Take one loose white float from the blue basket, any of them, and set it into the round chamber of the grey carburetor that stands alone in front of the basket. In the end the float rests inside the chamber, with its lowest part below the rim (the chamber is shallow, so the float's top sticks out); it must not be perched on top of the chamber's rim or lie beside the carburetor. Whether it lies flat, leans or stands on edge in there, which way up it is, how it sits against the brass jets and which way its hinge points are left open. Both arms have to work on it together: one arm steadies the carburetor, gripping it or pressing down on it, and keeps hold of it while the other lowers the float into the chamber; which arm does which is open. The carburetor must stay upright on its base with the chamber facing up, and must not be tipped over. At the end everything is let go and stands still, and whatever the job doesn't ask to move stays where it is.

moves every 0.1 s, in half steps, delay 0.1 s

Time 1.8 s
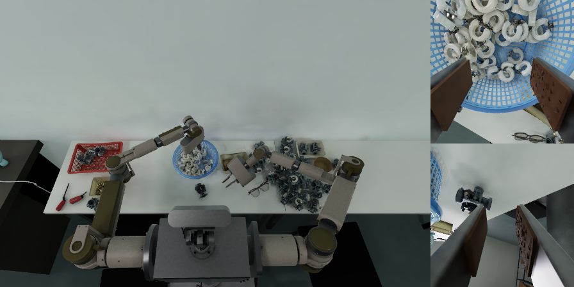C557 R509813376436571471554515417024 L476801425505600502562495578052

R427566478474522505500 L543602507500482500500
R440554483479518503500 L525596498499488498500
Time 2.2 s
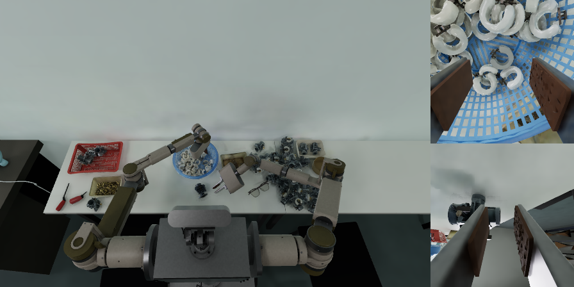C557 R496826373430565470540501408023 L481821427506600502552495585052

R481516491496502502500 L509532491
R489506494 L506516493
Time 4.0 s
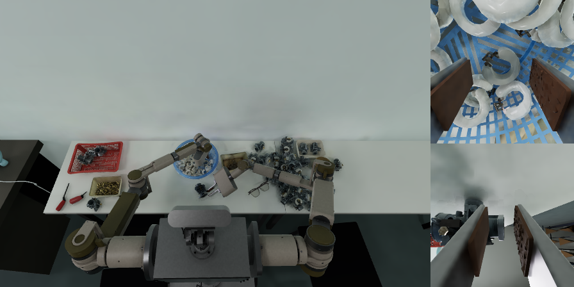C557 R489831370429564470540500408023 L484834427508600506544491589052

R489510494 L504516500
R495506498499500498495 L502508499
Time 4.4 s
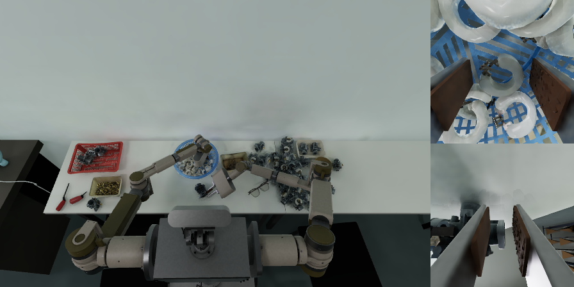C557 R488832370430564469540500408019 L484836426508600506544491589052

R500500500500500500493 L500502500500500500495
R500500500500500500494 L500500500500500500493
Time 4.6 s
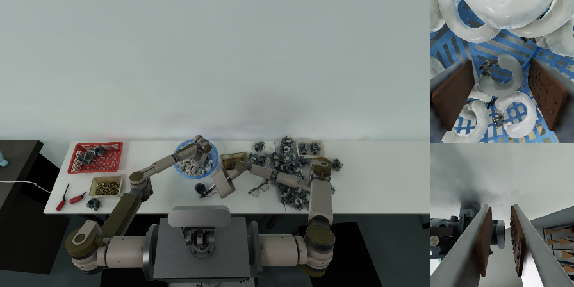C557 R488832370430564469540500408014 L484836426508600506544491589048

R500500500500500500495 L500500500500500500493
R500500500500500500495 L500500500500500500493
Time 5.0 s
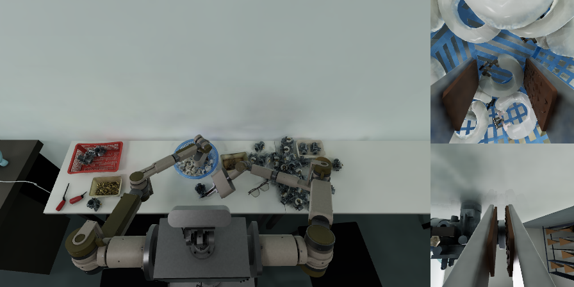C557 R488832370430564469540500408006 L484836426508600506544491589040

R500500500500500500495 L500500500500500500495
R500500500500500500495 L499488498500500500495
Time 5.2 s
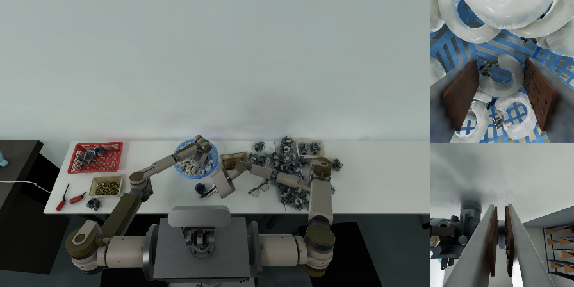C557 R488832370430564469540500408006 L484836426508600506544491589040

R500500500500500500507 L499476498500500500507
L499448498501506502500
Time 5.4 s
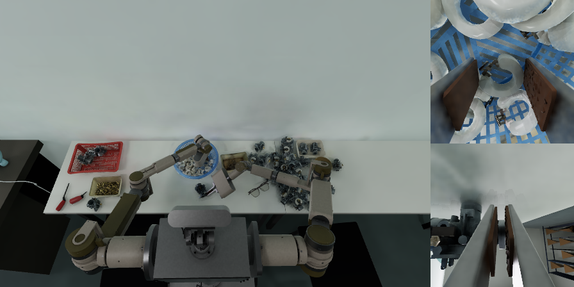C557 R488832370430564469540500408006 L485834426508600506545491589040

L497424497501512502500
L498402495501526502500
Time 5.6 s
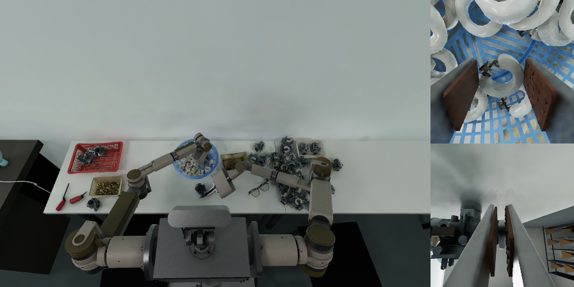C557 R488832370430564469540500408006 L484826425507600506548492587040

L499388492502536504500
L498408470502542504500
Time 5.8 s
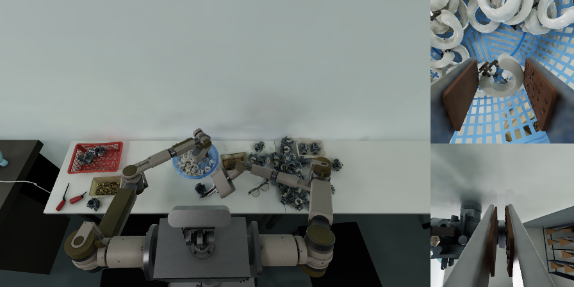C557 R488832370430564469540500408006 L484814424506600505560492580040

L495432450500546504500
L490466428500548504500
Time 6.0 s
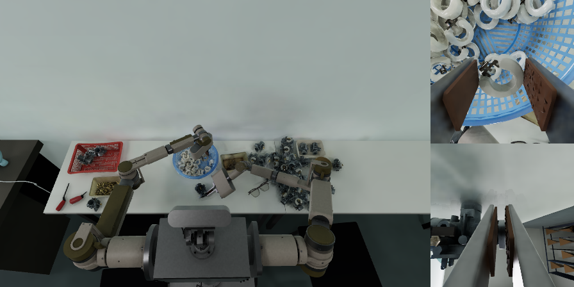C557 R488832370430564469540500408006 L484806416505600503577494564040

L490492415500550504500
L489508396500554504500
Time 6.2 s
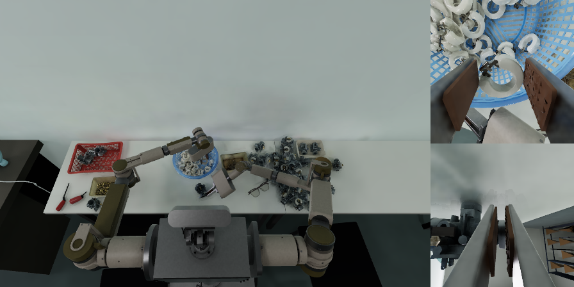C557 R488832370430564469540500408006 L483805409504600503585495552040

L486514390500556504500
L486516395497554503500
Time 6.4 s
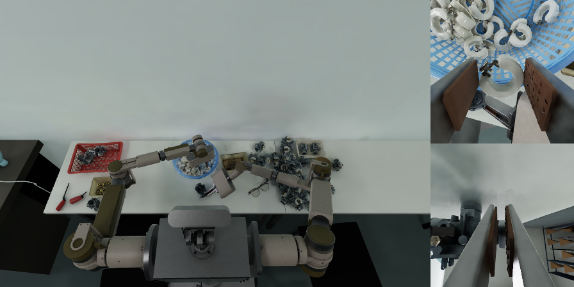C557 R488832370430564469540500408006 L482807394503600501596497527040

L487520403497548503500
L490528423499534503500
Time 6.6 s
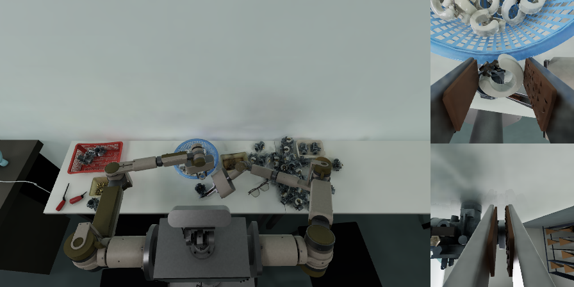C557 R488832370430564469540500408006 L481809386501600501599498514040

L494536442498524501500
L495528463498516501500
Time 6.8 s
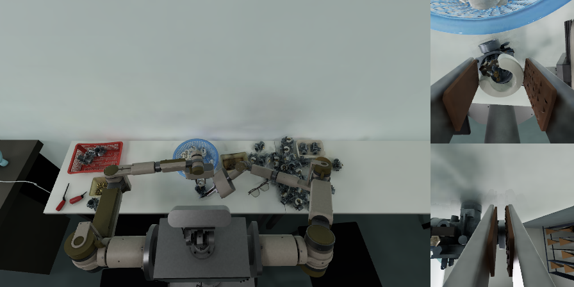C557 R488832370430564469540500408006 L480813380501600500600499504040

L497520477500508500500
L500510491
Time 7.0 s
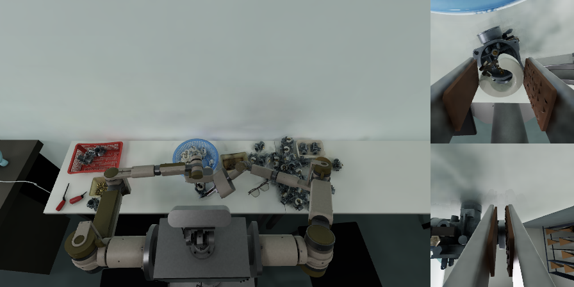C557 R488832370430564469540500408006 L480815378501600500600499501040

hold
hold
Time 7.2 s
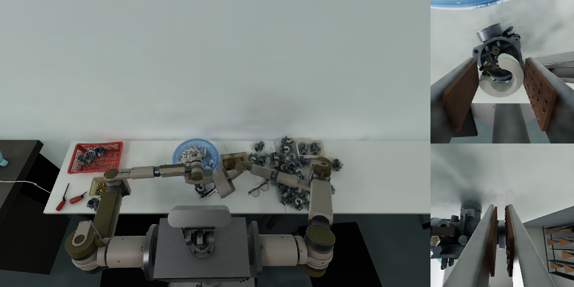C557 R488832370430564469540500408006 L480815377501600500600499501040

hold
L501510502499504498500
L500520504498506496500
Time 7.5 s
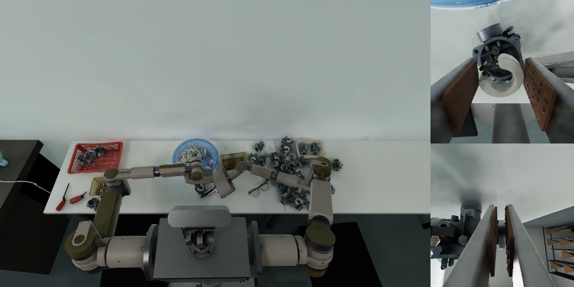C557 R488832370430564469540500408006 L480816377502600500600498499040

L497526503
L498528501
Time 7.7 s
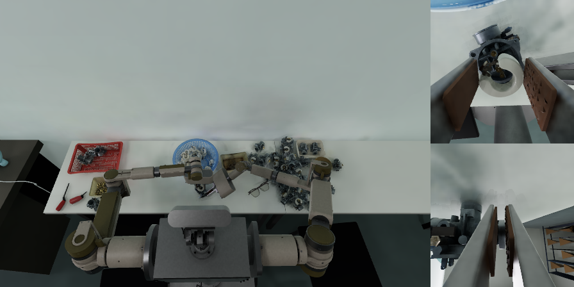C557 R488832370430564469540500408006 L480818378503600500600497498040

L499526498
L501522497
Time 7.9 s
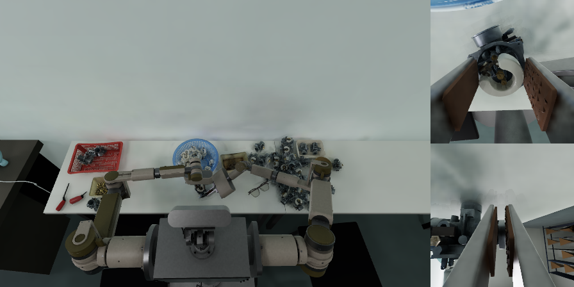C557 R488832370430564469539499408006 L480821378503600500600497498041

L500512500500502500514
L500502500500502500512
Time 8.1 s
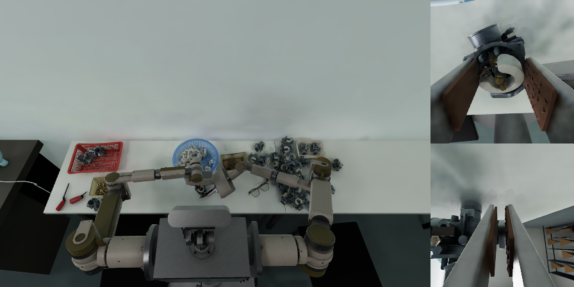C557 R488832370430564469540499408006 L480823378503600499600497497049

hold
hold
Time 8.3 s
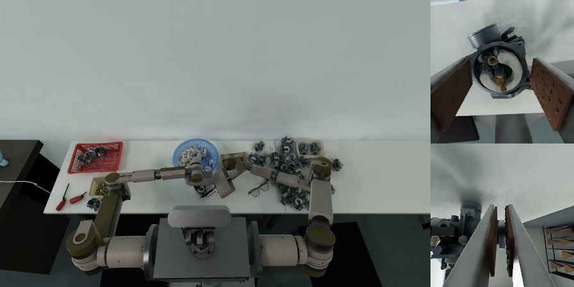C557 R488832370430564469540499408006 L480823378503600499600497497053

hold
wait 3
R500500500500500500515 L500492500
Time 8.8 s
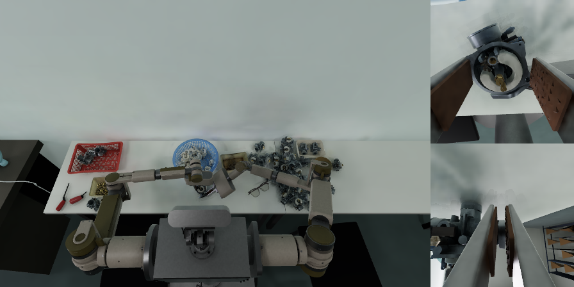C557 R488832370430564469540499408006 L480823378503600499600497497053

R500500500500500500515 L500482500
R500500500500500500505 L501462502
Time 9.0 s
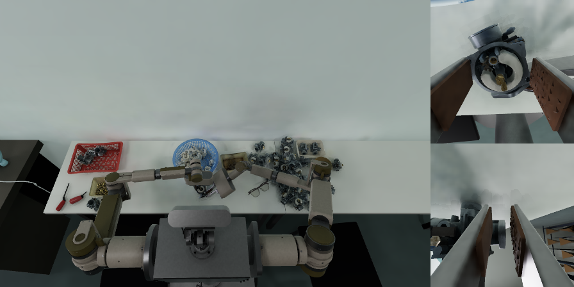C557 R488832370430564469540499408021 L480821378503600499600497497053

L500446500
R511490504 L500436504500500500509
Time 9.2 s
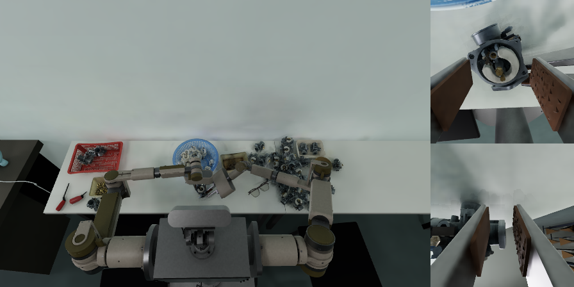C557 R488832370430564469540499408021 L480816377503600499600497497053

R519482509 L502430504500500500509
R536468517 L502438504503500501509
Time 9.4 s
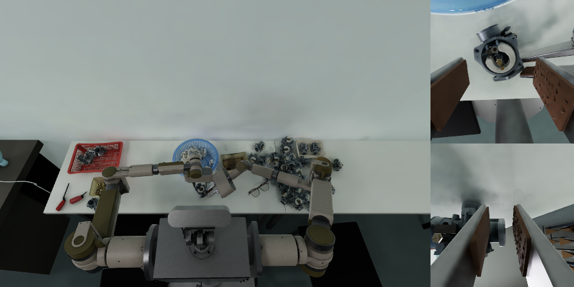C557 R490831371430565470539499408021 L480808377503600499600497497062

R551454521 L499450503503500501506
R556450528500502500512 L500468500
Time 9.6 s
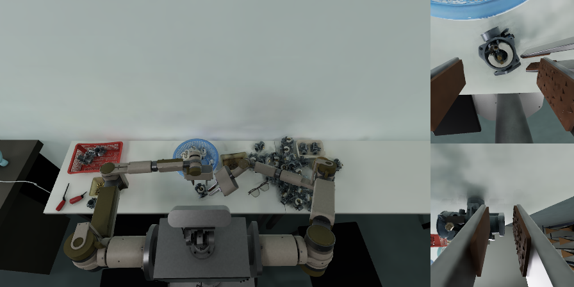C557 R495826373430564469540499408021 L480803377502600499600498497068

R553452527500502500512 L501482502
R538466521502500499506 L500492500
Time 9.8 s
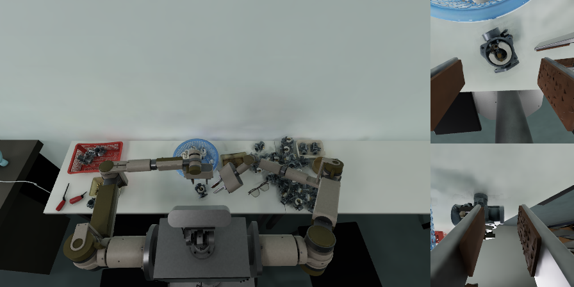C557 R501821375430564469539499408033 L480801378502600500600498497068

R524480514
R510492507
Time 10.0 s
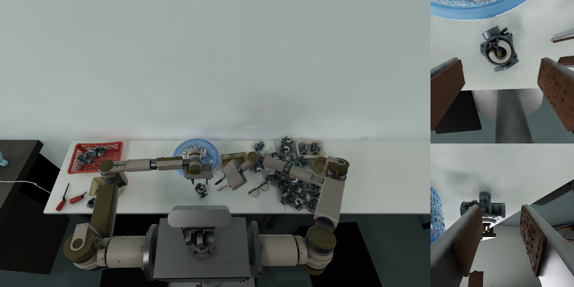C557 R503818377430565470539499408035 L480801377502600500600498497068

hold
hold
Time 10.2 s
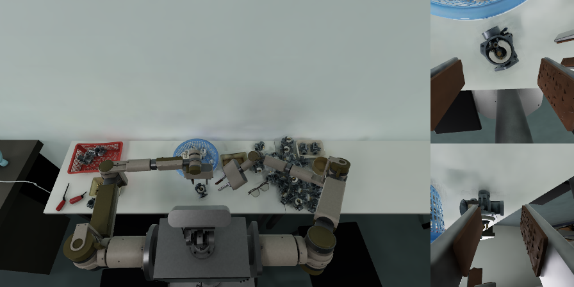C557 R503818377430565470539499408035 L480801377502600500600498497068

hold
hold
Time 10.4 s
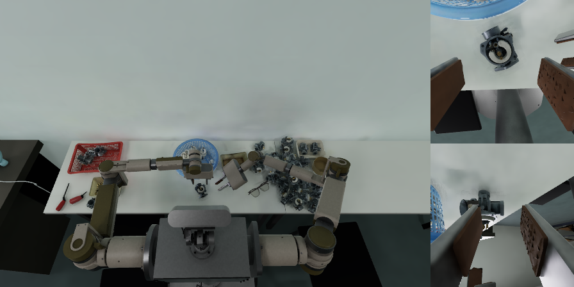C557 R503818377430565470539499408035 L480801377502600500600498497068

hold
hold
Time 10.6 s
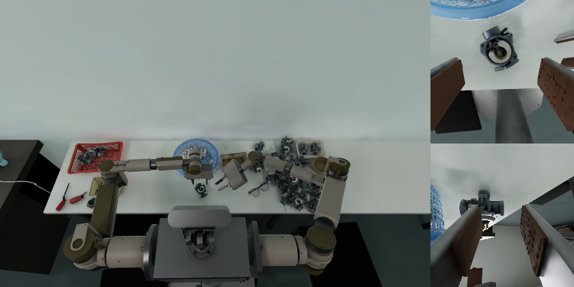C557 R503818377430565470539499408035 L480801377502600500600498497068

hold
hold
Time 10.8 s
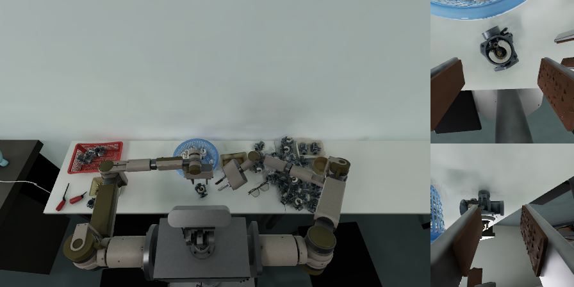C557 R503818377430565470539499408035 L480801377502600500600498497068

hold
hold
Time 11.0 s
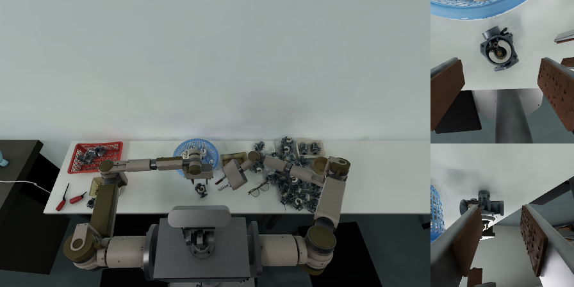C557 R503818377430565470539499408035 L480801377502600500600498497068

hold
hold
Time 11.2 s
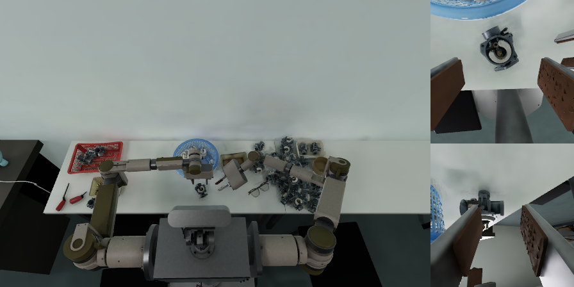C557 R503818377430565470539499408035 L480801377502600500600498497068

hold
hold
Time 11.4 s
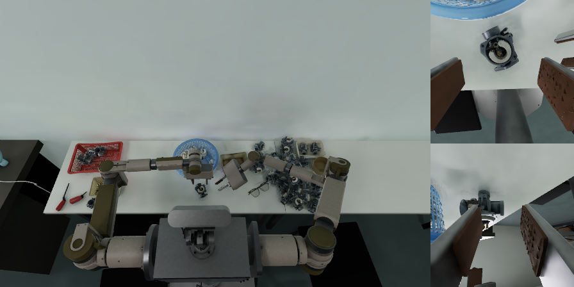C557 R503818377430565470539499408035 L480801377502600500600498497068

done
